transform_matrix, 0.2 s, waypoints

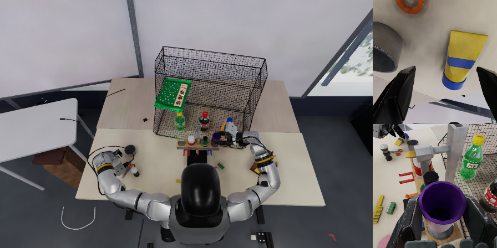R 323 -89 200, 26 86 -43, 96 -29 -1, 39. L 287 413 47, 39 16 -91, -60 79 -12, 64. Camera -150 38 1027, 55 1 -83, 0 -100 -1
right matrix: 0.135 0.957 0.258 0.323 0.409 -0.291 0.865 -0.089 0.902 -0.011 -0.431 0.200; gripper: 0.039
left matrix: -0.696 -0.604 0.387 0.287 -0.596 0.787 0.158 0.413 -0.400 -0.121 -0.909 0.047; gripper: 0.064

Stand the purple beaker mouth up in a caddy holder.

right matrix: 0.134 0.957 0.257 0.323 0.409 -0.290 0.865 -0.088 0.903 -0.011 -0.431 0.200; gripper: 0.000
left matrix: -0.741 -0.532 0.410 0.285 -0.471 0.847 0.248 0.432 -0.479 -0.009 -0.878 0.044; gripper: 0.065
